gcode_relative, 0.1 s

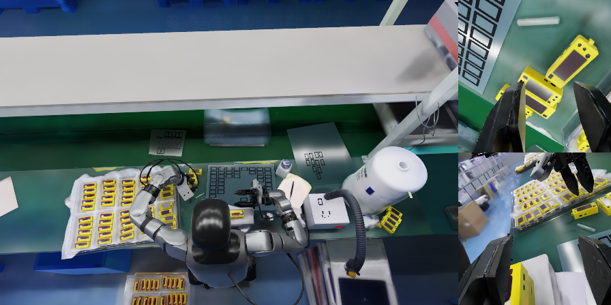R 208 -78 142, 3 100 -7, 91 -6 -41, 54. L 301 139 75, 11 -27 -96, -43 85 -29, 39. Camera -144 -36 1176, 49 -2 -87, -4 -100 0

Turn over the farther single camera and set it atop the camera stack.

T1 G91 G1 X0.0 Y0.0 Z0.0 A0.0 B0.0 C0.0 S54.9
T2 G91 G1 X0.1 Y1.4 Z-2.7 A2.1 B-0.5 C-3.3 S40.0
